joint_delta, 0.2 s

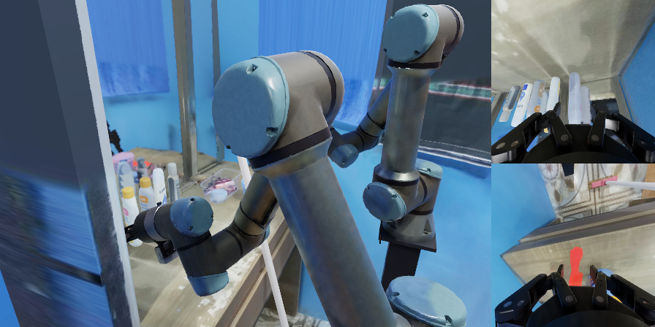R joints 62 -88 150 -177 -85 -12, 428 -328 43, 41 -11 -90, 24 97 0, 61. L joints 73 -59 125 -217 -90 0, 668 220 123, 83 -24 -50, 28 96 0, 67. Camera 92 791 645, 36 -84 -41, -92 -40 0

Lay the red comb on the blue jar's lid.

R499535509459501499501
